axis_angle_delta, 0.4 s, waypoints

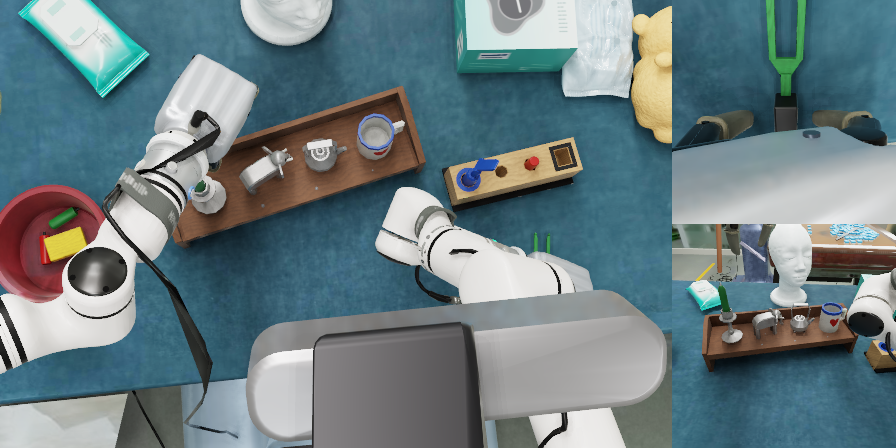R 227 -327 21, -20 5 -98, -17 -98 -1, 46, tips -6 65 132, -6 133 139, -13 89 82, -31 89 77, -50 95 73. L 465 82 268, -1 5 -100, 86 -50 -3, 61, tips -6 53 131, -6 134 139, 6 83 82, 24 84 76, 43 90 74. Camera 210 -16 1111, 15 -2 -99, -12 -99 0

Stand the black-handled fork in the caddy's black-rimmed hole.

right position: 0.0 0.0 -0.6; rotation: 0.16 -0.06 0.99 0.2; gripper: 2.9; thumb: 0.0 0.6 -0.1; index: 0.0 -0.6 -0.1
left position: -2.5 5.9 0.8; rotation: -0.69 -0.37 0.62 0.4; gripper: 6.8; thumb: 0.0 0.1 0.0; index: 0.0 -0.1 0.0; ring: 0.0 0.0 0.0; little: 0.0 0.0 0.0
